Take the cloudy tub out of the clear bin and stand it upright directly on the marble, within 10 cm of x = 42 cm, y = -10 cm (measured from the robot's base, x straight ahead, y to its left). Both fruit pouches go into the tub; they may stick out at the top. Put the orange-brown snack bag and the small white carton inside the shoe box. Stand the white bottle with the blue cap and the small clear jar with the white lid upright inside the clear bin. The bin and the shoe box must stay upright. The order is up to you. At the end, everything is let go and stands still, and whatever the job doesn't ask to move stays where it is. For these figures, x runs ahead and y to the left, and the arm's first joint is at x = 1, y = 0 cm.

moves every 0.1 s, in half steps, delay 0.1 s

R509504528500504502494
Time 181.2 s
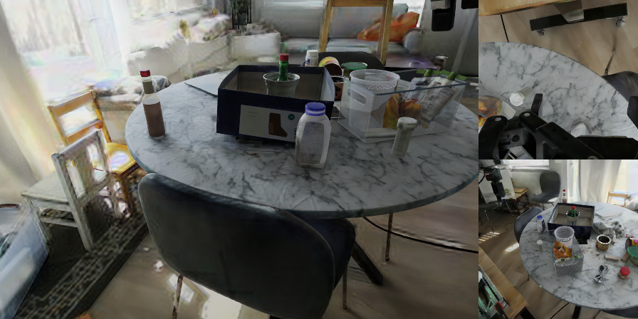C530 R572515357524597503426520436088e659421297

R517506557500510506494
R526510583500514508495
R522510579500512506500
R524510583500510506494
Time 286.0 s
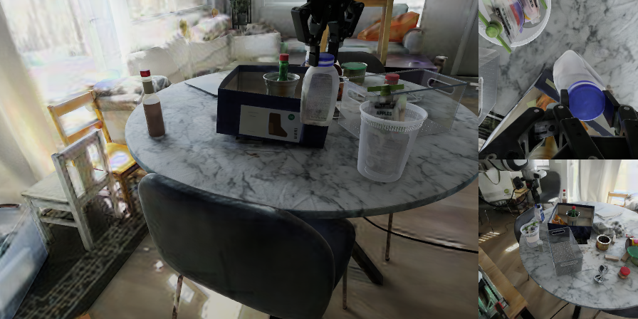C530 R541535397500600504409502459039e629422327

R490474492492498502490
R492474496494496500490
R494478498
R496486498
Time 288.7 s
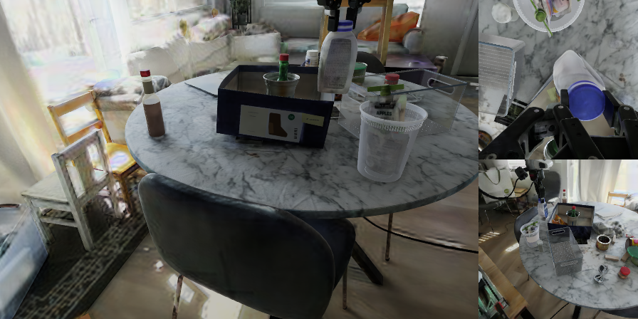C530 R551521407500600502409501458039e634421325

R564492549
R550492539
R556492539
R560492539
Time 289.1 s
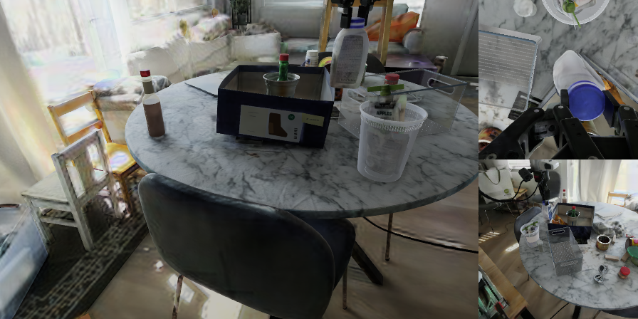C530 R560521415501600502409501458039e635421326

R570492546
R554492535
R560492533
R563492531
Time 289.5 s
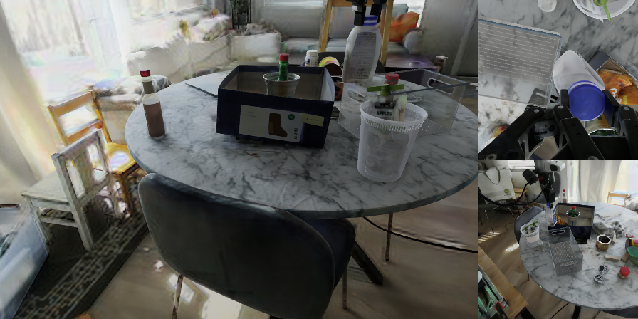C530 R569521422501600502409502458039e636421327

R574492536
R559492527
R565494525
R569494524
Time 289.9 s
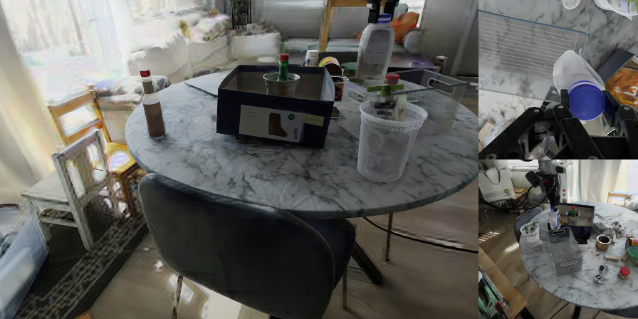C530 R578521428501600502409502458039e638421328

R579494526
R561492517
R567492515
R571492514
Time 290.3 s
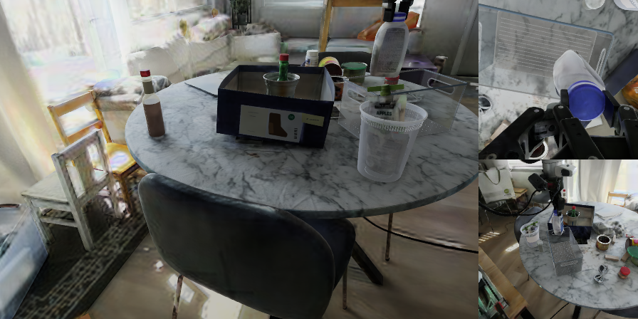C530 R589521433501600501409502458039e639421328

R581492516
R566492509
R570492512
R572494512
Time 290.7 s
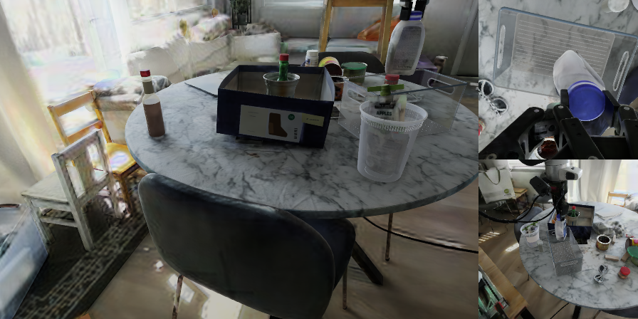C530 R600521437501600501409502458039e641421329

R581494514
R564494509
R560514509
R554532509
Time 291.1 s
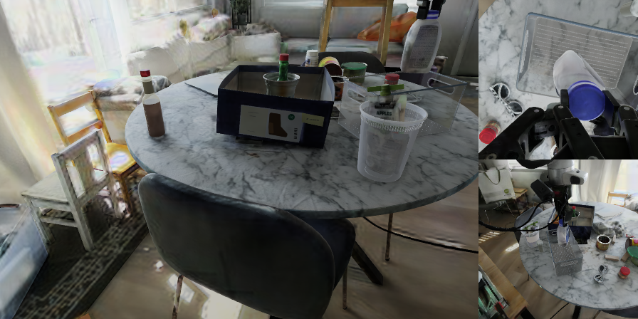C530 R611522440502600501409502458039e642421329

R556548511
R541570514
R525588515
R507602514
